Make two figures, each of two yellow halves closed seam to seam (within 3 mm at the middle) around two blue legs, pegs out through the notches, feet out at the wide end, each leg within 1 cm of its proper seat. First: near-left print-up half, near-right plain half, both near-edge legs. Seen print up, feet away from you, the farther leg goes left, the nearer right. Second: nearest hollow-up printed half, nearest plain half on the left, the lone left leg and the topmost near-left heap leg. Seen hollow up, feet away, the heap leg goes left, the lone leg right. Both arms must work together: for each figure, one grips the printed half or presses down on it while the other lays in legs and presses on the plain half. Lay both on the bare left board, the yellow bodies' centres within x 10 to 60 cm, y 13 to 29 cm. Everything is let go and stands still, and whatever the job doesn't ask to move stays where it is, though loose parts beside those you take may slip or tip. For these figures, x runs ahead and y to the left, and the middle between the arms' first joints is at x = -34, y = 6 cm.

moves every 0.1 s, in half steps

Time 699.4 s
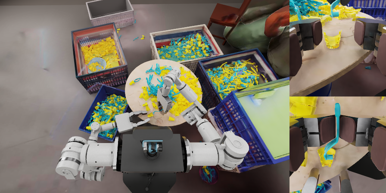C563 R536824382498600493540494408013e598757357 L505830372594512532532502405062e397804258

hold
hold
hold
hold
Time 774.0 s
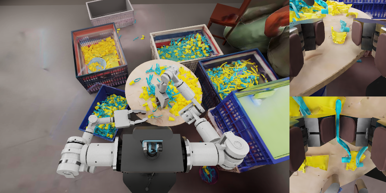C563 R532826394499600497538498407013e593753358 L502830373597516519519500402054e382803273

hold
hold
hold
hold
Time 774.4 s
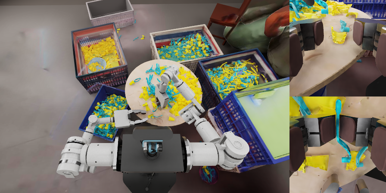C563 R532826394499600497538498407013e593753358 L502830373597516519519500402057e382803273

hold
hold
hold
hold
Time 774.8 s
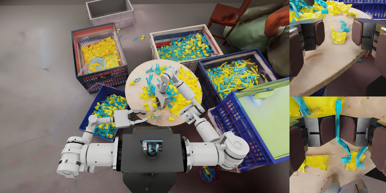C563 R532826394499600497538498407013e593753358 L502830373597516519519500402056e382803273

hold
hold
hold
hold
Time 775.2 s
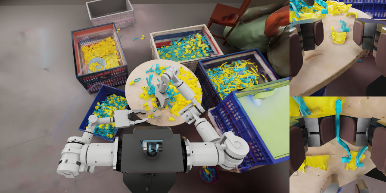C563 R532826394499600497538498407013e593753358 L502830373597516519519500402058e382803273

hold
hold
hold
hold
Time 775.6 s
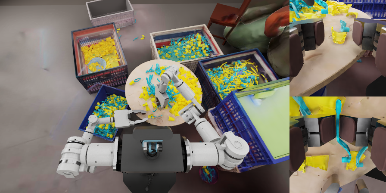C563 R532826394499600497538498407013e593753358 L502830373597516519519500402055e382803273

hold
hold
hold
hold
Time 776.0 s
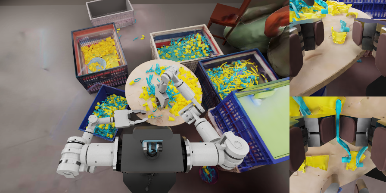C563 R532826394499600497538498407013e593753358 L502830373597516519519500402057e382803273

hold
hold
hold
hold
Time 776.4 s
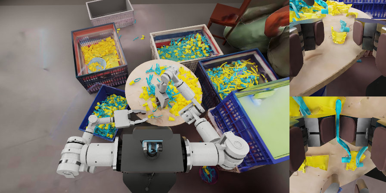C563 R532826394499600497538498407013e593753358 L502830373597516519519500402055e382803273

hold
L500500500501500501505
hold
hold
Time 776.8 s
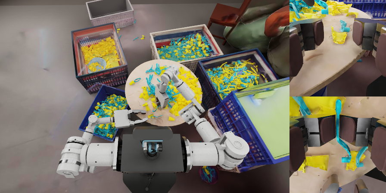C563 R532826394499600497538498407013e593753358 L502830373597517519519501402058e382803273

hold
hold
hold
hold
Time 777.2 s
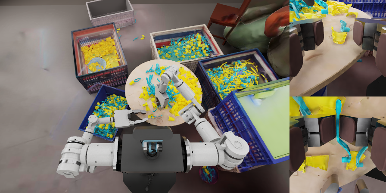C563 R532826394499600497538498407013e593753358 L502830373597517519519501402058e382803273

hold
hold
hold
hold
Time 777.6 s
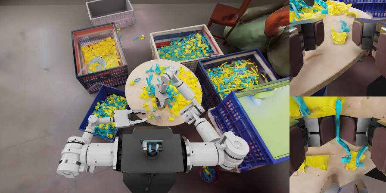C563 R532826394499600497538498407013e593753358 L502830373597517519519501402057e382803273

hold
hold
hold
hold
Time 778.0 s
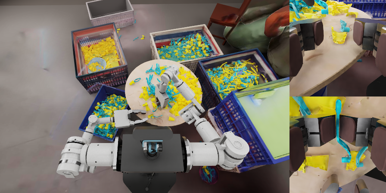C563 R532826394499600497538498407013e593753358 L502830373597517519519501402057e382803273

hold
hold
hold
hold
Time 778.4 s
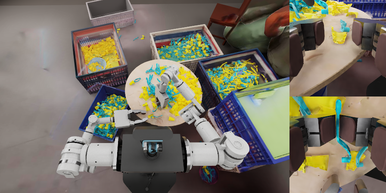C563 R532826394499600497538498407013e593753358 L502830373597517519519501402057e382803273

hold
hold
hold
L511508503500506500492
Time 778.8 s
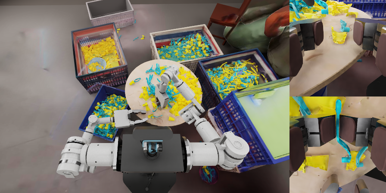C563 R532826394499600497538498407013e593754358 L502831373597517518518501402050e382803274

L522518504499514501488
R500500497501502501500 L522514507501510501500
R500502494501504501500 L519510507
R499502490500508503500 L515508502
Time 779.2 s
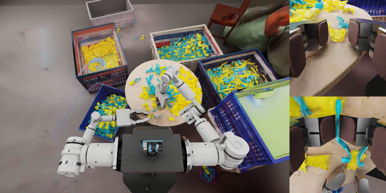C563 R532826394498600498536499407013e594754358 L506834373598518513513501401043e383804281

R498502486498514504500 L511506503
R498502483500516506500 L510504502
R498502480500516506500 L510504502
R497504479500518506500 L506502503
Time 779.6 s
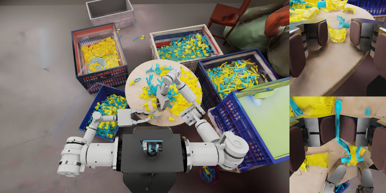C563 R531826390494600497526499403013e596758356 L508835373598517513513502401046e384804281

R497506479500518506500
R500508479500518506500 L500500500499500501491
R498510480500518506500 L501500499499500501489
R497510479500516506500e519522488 L503500500
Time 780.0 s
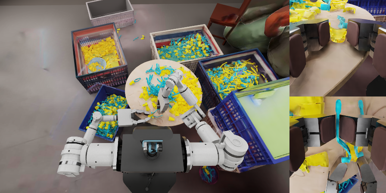C563 R531828386490599498511500401013e598765353 L509835374598518513513501401035e385804281

R497510479498516504500e520520490
R502510485498514504500 L501500501499500499493
R499508484500512506500 L503502500500500500495
R499508487500510503500 L501502501500500500506
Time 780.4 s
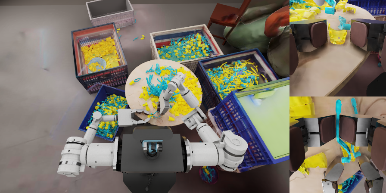C563 R530830382486599499501499400013e601768351 L509835374598517513513501401025e385804282

R499506490499508501500 L500500500
R500502494 L500500500500500500505
hold
hold
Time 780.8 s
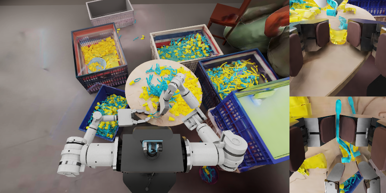C563 R530830381486599499499498400013e601769350 L509835374598517513513501401028e385804282

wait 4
R500502500504500499500
R497506500507500496500
R496508498507500496500
R496506498507500496500
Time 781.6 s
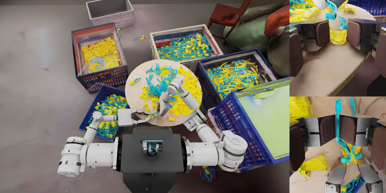C563 R530831382488599502498502400013e601770349 L509835374598517513513501401028e385804282

R496506498507500496500
R496508498507500496500
R499506499
hold
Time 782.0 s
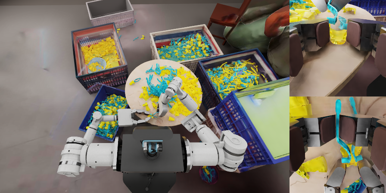C563 R530832381490599506498506400013e600771348 L509835374598517513513501401028e385804282

hold
hold
R496500498
R494502497
R496504498
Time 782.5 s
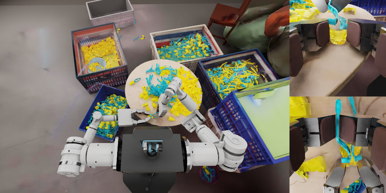C563 R529833381490599507498506400013e599771348 L509835374598517513513501401028e385804282

R496506498
R499504499
Re510494505
Re508494506
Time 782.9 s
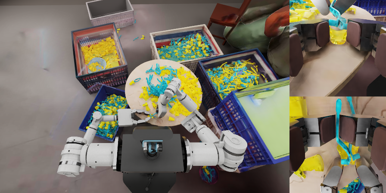C563 R528834380490599506498506400013e599772348 L509835374598517513513501401028e385804282

hold
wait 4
R500498503
R503498506
R503500503
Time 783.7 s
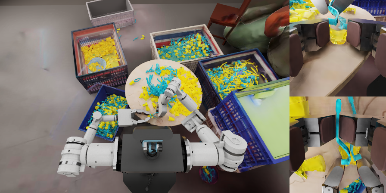C563 R529833381490599507498506400013e600771348 L509835374598517513513501401028e385804282

hold
hold
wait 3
R500500500500500500509
R500498500500500500509
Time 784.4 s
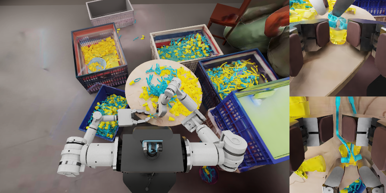C563 R529833381490599507498507400019e600771348 L509835374598517513513501401028e385804282

hold
hold
R500498500
R500496500
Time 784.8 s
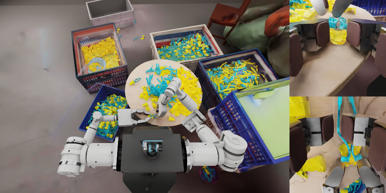C563 R529833381490599507498507400021e600771348 L509835374598517513513501401028e385804282

hold
hold
R500496500
R500492500
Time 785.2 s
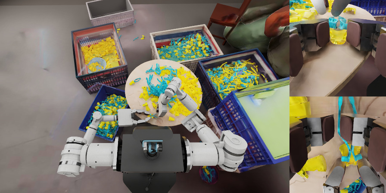C563 R529833381490599507498507400021e600771349 L509835374598517513513501401028e385804282

R500490500
R503490500
R504484502500500500509
R504480502500500500509
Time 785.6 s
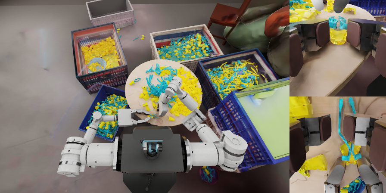C563 R530830381491599507498506400029e600769350 L509835374598517513513501401028e385804282

R509478498
R516476494
R532480487499500499518
R545486481497500494518
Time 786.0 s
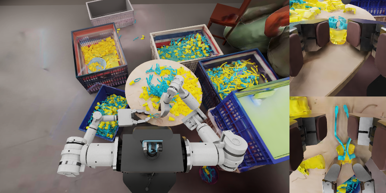C563 R533826379491599506499506400041e601768351 L509835374598517513513501401028e385804282

R556490476496502493523
R561490472495502494516e512514492
R562492471495502494523e512518489
R558492469496500496517
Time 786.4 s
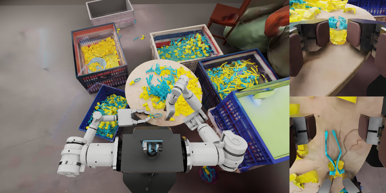C563 R547824373496600503498502400079e604770350 L509835374598517513513501401028e385804282

R554494473497500494524
R549494477497502494518
R536496483497502497507
R525496489
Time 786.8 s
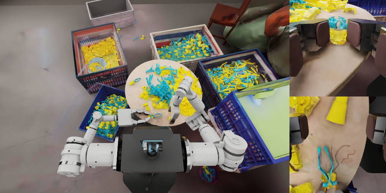C563 R556823369499600501497501400101e608771349 L509835374598517513513501401028e385804282

R513498494e496506496
R504500499e492504497
hold
hold
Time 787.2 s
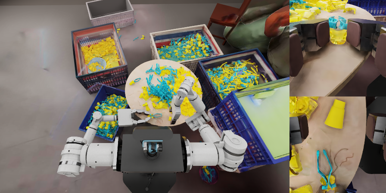C563 R558823368500600500496500400101e608773348 L509835374598517513513501401028e385804282

hold
R493514504497516497477
R487528509496534496477
R485534508497534497488
R488536505500528500483
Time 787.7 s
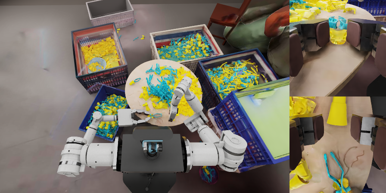C563 R556828370501600499476500403057e605774346 L509835374598517513513501401028e385804282

R494536503501514501507
R497536500
R501530499
R501522499
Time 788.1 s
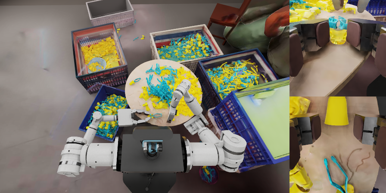C563 R554835370500600499472499404062e606778343 L509835374598517513513501401028e385804282

R501512499
R501506499
R500504500500502500489
R500504500500502500489
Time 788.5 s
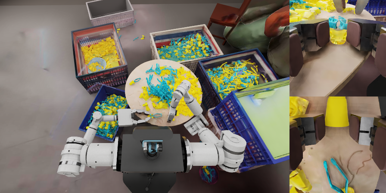C563 R555836370501600499472499404050e607779342 L509835374598517513513501401028e385804282

R501504501500500500491
R500504500500500500491
R500502500500500500492
R500504500500500500491
